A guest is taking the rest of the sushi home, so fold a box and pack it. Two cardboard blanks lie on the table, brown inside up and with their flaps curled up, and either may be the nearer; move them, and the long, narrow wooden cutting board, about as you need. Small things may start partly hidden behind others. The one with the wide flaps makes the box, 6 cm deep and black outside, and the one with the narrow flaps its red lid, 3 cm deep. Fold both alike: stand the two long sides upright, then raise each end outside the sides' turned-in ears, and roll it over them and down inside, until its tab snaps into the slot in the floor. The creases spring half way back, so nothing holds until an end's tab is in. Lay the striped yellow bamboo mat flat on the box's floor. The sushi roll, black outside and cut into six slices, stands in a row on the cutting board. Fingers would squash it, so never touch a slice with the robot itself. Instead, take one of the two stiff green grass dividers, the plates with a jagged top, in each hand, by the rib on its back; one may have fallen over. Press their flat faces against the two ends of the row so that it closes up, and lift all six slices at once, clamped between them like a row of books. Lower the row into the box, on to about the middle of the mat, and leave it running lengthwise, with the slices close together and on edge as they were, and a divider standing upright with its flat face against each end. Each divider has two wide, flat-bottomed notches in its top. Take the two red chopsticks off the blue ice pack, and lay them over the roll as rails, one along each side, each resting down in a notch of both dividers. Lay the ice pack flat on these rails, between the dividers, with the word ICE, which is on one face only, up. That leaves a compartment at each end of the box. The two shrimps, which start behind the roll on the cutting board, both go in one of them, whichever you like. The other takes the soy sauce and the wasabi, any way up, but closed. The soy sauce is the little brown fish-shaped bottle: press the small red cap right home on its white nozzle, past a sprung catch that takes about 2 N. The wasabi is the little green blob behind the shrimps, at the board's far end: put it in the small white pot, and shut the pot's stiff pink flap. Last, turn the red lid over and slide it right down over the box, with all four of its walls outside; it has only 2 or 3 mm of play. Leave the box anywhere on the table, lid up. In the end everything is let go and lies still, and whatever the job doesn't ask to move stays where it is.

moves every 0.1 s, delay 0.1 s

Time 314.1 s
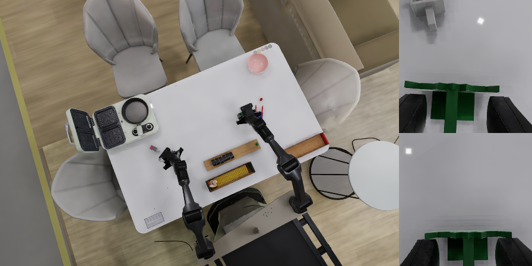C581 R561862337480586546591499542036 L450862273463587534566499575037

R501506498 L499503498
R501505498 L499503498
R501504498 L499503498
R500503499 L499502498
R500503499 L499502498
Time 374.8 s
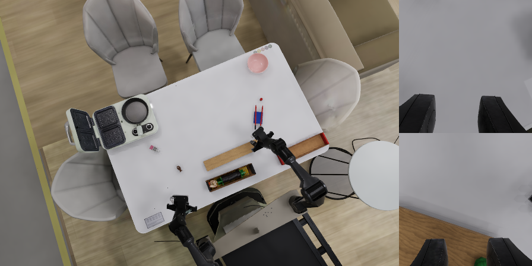C581 R574849296469591526573505568024 L474835213506592539599497490025

R500494505503500500500
R500494505503500500500
R500493504503500501500
R499493504503500501500
R499494504503500501500
R499493504503500501500
R499493504503500501500
R499493505503500501500
R499493505503500501500
R499492506503500501500
R499492506503500501500
R499491506503500501500
R499491506503500501500
R499492506
R500494504
R500495504
R500495503
R500495503
R500495503
R500495503
R500495503
R500495503
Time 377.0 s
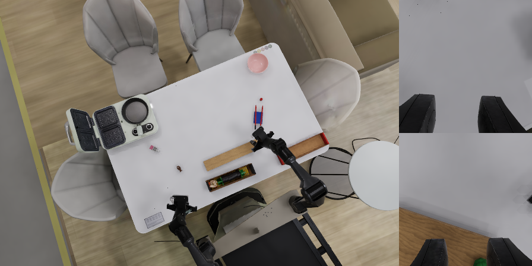C581 R574848296469591527573505568024 L474835213506592539599497490025

R500496503
R500497503
R500498503
R500498503
R500498503
R500498503
R500498503
R500498502
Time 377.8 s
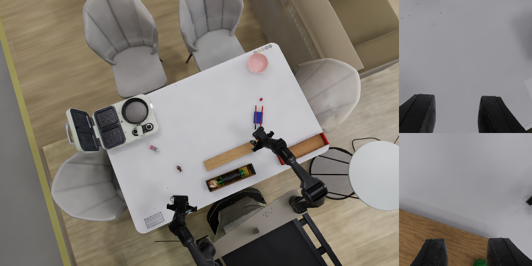C581 R574848296469591528573504568024 L474835213506592539599497490025

R500498502
R500498501
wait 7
R503499511500508499500 L489498494499493501500
R505499521499515499500 L478495489499485501500
R507500529498521499500 L470493485498479501500
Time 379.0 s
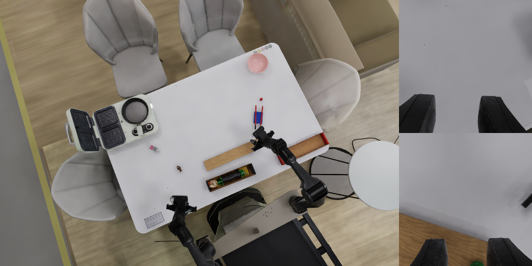C581 R574847297469590529573503568024 L473835212506592539600497491025

R510504529497523499500 L467491485499478502500
R512506529496524498500 L477490491500485502500
R513505529496524497500 L488492497501493502500
R513505530497525497500 L494493501501498502500
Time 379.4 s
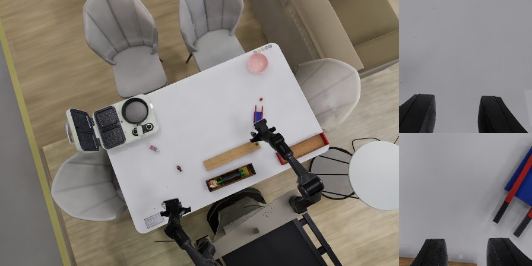C581 R576846309478591536589503546024 L464835207497593536599497515025

R513506529497525497500 L497494502
R513508527498523498505 L497494502
R513509524498520498505 L497494502
R512508520498517497500 L497494502
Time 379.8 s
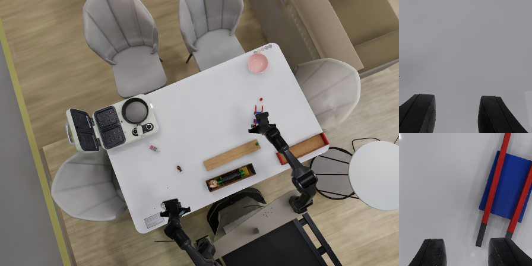C581 R578848318489592538598503521027 L463834207496593536599497516025

R510504512499511497500 L497494502
R510502509499509497505 L497494502
R510501509499508498505 L497494502
R510501510499508498500 L498495501
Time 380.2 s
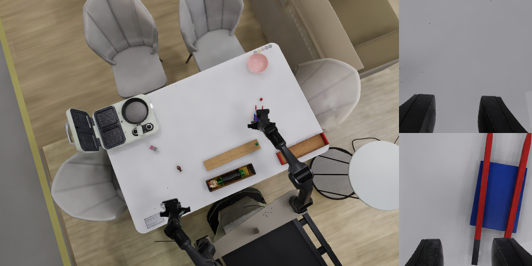C581 R579851323494592538600503509031 L463834207496593537599498516025

R510502509500508497500 L499497500
R510502508500508497500
R510501508500507497500
R510500507500507497500
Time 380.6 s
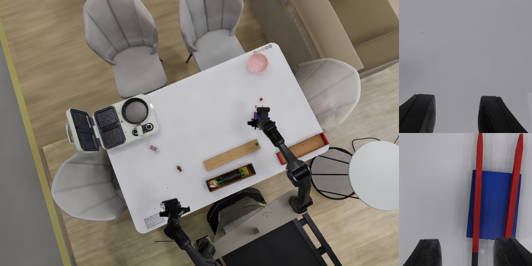C581 R580853325497593538600502502033 L463833207495593537599499516025

R509498505500505497500
R509496502500503497500
R509495501500502497500
R508495500500502497500
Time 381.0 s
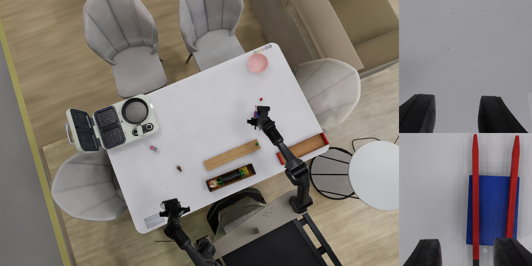C581 R580854327499593537600503497033 L463833207495593537599499516025

R508495500500501497500
R508496500500501497500
R508496500500501497500
R508496500500501497500
R508495500500501497500
R508495500500501497500
R508495500500501497500
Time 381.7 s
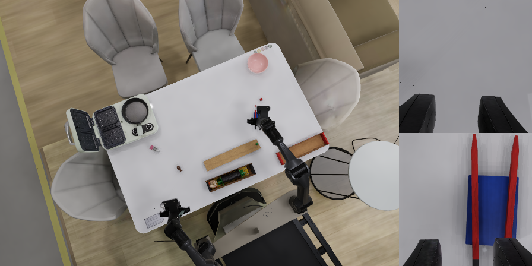C581 R580854327499593537600502497033 L463833207495593537599499516025

R508496500500501497500
R508496500500501497500
R508496500500501497500
R508495500501501497500
R508495500501501497500
R508495500501501497500
R508495500
R508495500
R506496499
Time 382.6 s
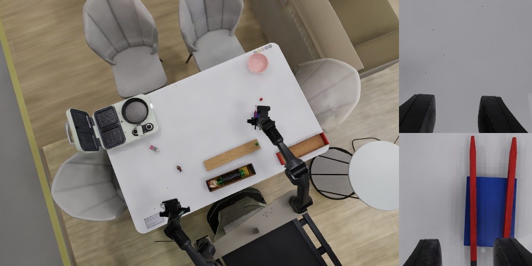C581 R581854327500593537600501497033 L463833207495593537599499516025

R505496499
R504497498
R504496498
R504496498
R504496498
R504496498
R504496498
R503497499
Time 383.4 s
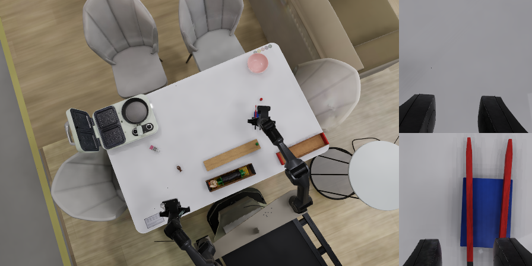C581 R582853327501593538600500497033 L463833207495593537599499516025

R502499500
hold
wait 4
R501512506500500500492
R501522511500501500492
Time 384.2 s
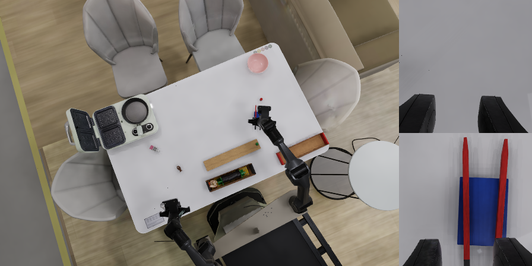C581 R582853327502593538600499497031 L463833207495593537599499516025

R500523512500500500495
R498524513500500501493
R496520513501499501494
R496517513
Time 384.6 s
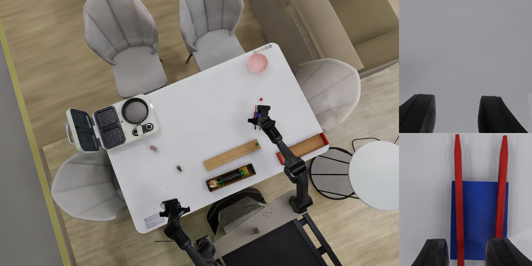C581 R584860329503593536600498495022 L463833207495593537599499516025

R496513511
R496510509
R496508508
R496507507
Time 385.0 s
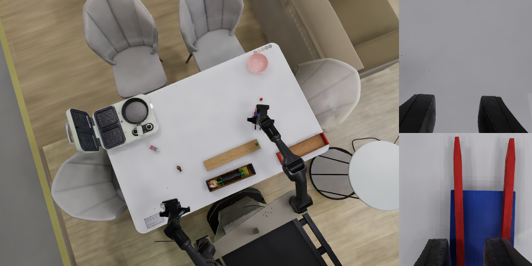C581 R584865331503593535600498495020 L463833207495593537599499516025

R496508506
R496508506
R496509506
R497508505
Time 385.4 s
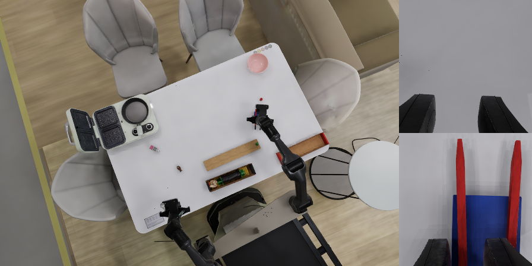C581 R583867332503593536600499496020 L463833207495593537599499516025

R497505504
R497502504
R498501503
R497501503
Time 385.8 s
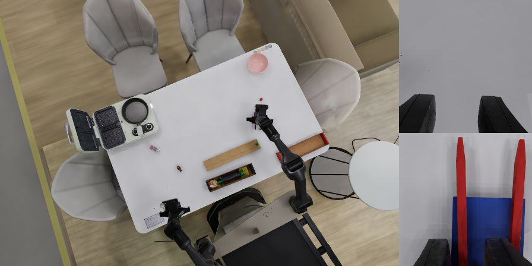C581 R583868333503593536600499496020 L463833207495593537599499516025

R497501503
R498501503
R497501503
R497501503
R497501503
R497501503
R497501503
R498501502
R498501502
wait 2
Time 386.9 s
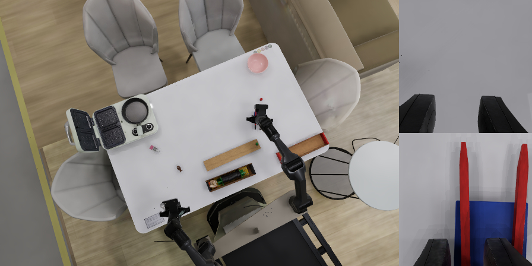C581 R583868333502593537600499496020 L463833207495593537599499516025

hold
R499501500500500500495
R500501500500500500495
R499501500500500501495
R499501500500500501495
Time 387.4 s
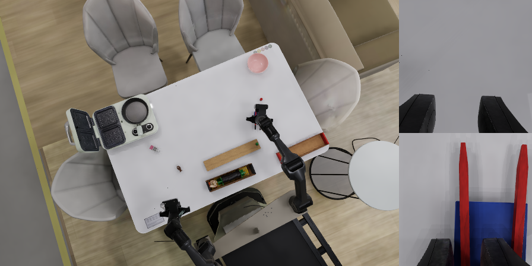C581 R583868333502593537600499496016 L463833207495593537599499516025

R499501500500500500495
R500501499500501500495
R499501499500501500495
R499501499500500500495
